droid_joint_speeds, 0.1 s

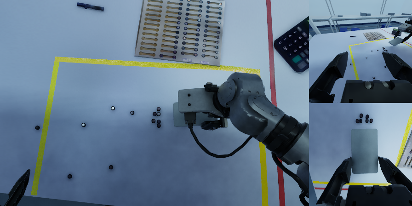R joints -73 -51 66 1 17 44 64, 296 -107 80, -2 23 -97, 100 3 -1, 62. L joints 16 18 77 -41 -22 47 -81, 160 280 193, 90 -36 -25, -36 -93 3, 80. Camera 159 2 691, 25 1 -97, 3 -100 -1

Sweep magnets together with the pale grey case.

[0.00, -0.01, 0.00, 0.00, 0.01, -0.01, 0.00, 0.74, 0.00, 0.00, 0.00, 0.00, 0.00, 0.00, 0.00, 0.00]
